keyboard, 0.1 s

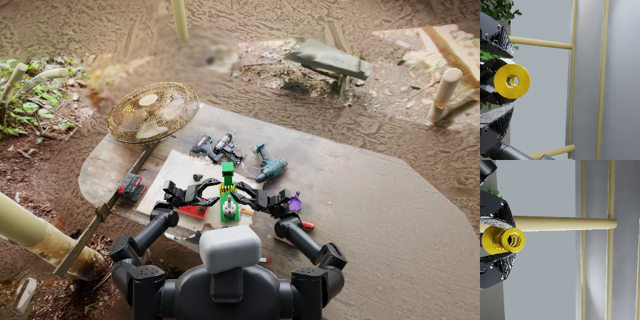R -7 1068 560, -82 -56 10, 8 6 99, 33. L -64 1083 563, 85 -52 -7, -7 1 -100, 67. Camera 1357, 2 83 55, 100 -2 0

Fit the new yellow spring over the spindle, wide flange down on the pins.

R> x33 L> a10 r9 w1 k1 j3
